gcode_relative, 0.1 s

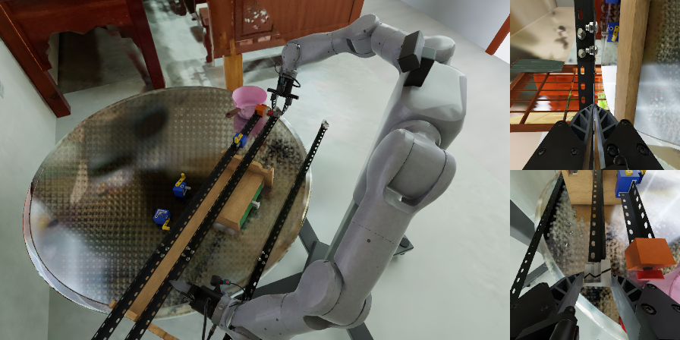R 450 -304 94, 1 57 -82, 100 0 0, 34. L 448 509 86, 100 0 1, 1 -1 -100, 2. Camera 120 640 940, 26 -56 -78, -91 -42 0

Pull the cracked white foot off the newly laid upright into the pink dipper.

T1 G91 G1 X0.2 Y-2.2 Z-0.2 A0.0 B0.0 C0.0 S0.0
T2 G91 G1 X0.0 Y0.0 Z0.0 A0.0 B0.0 C0.0 S0.0
